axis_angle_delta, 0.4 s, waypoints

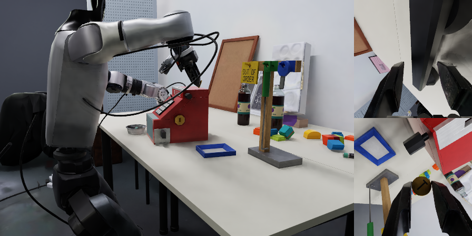R 334 -38 204, 48 0 -88, 56 77 31, 25. L 421 345 32, 59 42 -69, -72 -12 -68, 42. Camera -95 -803 259, 42 89 -19, 91 -42 -1

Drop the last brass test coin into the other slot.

right position: -1.3 7.8 1.1; rotation: -0.69 -0.36 0.62 33.0; gripper: 2.0
left position: 0.0 0.0 0.0; rotation: -0.34 0.92 0.20 0.2; gripper: 4.3
